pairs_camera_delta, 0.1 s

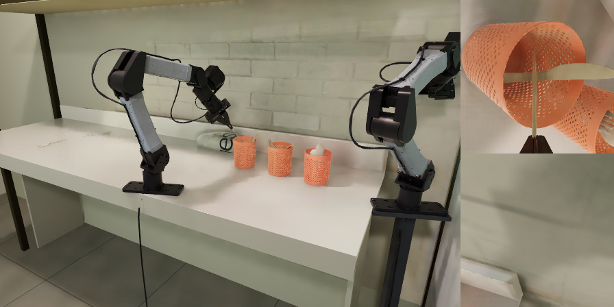R 607 -185 1045, 16 23 96, 98 6 -18, 98. L -2 -105 1235, 57 68 45, 79 -61 -8, 1. Camera 478, -1 -94 -33

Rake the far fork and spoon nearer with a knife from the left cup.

L: position x=-34 y=-52 z=-33 rotation rx=+0.8 ry=+0.3 rz=+0.0 grip=-1
